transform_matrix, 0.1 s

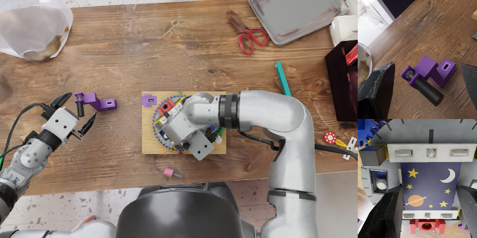R 251 -4 101, 25 -2 -97, -61 77 -18, 53. L 304 243 136, 80 -43 -41, -59 -70 -41, 69. Camera 106 9 737, 24 -1 -97, -5 -100 0
right matrix: -0.753 -0.607 0.254 0.251 -0.632 0.775 -0.020 -0.004 -0.184 -0.176 -0.967 0.101; gripper: 0.053
left matrix: 0.111 -0.585 0.803 0.304 -0.565 -0.702 -0.434 0.243 0.818 -0.405 -0.408 0.136; gripper: 0.069

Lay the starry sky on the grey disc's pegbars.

right matrix: -0.750 -0.610 0.255 0.251 -0.635 0.772 -0.020 -0.004 -0.185 -0.177 -0.967 0.101; gripper: 0.013
left gripper: 0.070
